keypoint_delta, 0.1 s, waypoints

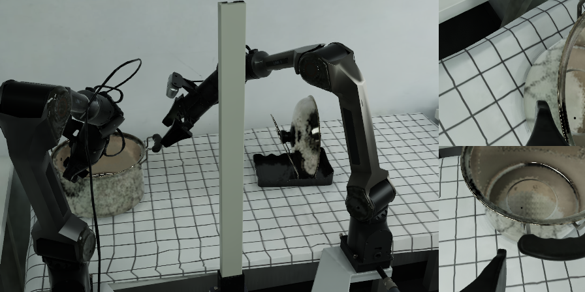R -126 615 1193, -72 70 -3, -4 0 100, 96. L -318 653 1075, -42 83 38, 38 -22 90, 39. Camera 793, 0 48 88, 100 0 0

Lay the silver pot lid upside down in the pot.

R534490497494503523522512506 L499488482516494517499498516
